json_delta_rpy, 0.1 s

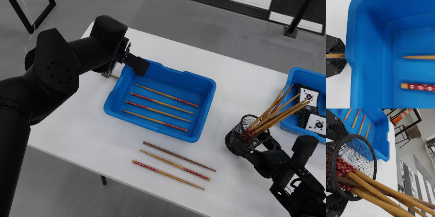R 515 -55 94, 64 66 -41, 55 -75 -36, 86. L 583 458 20, 9 31 -94, -99 -1 -10, 10. Camera 136 43 835, 42 18 -89, 40 -92 0

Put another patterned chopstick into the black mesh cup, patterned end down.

{"right": {"grip": 0.42}, "left": {"position": {"x": -0.1, "y": 0.4, "z": -0.2}, "rotation": {"roll": 0.1, "pitch": 0.0, "yaw": -0.2}, "grip": 0.00}}
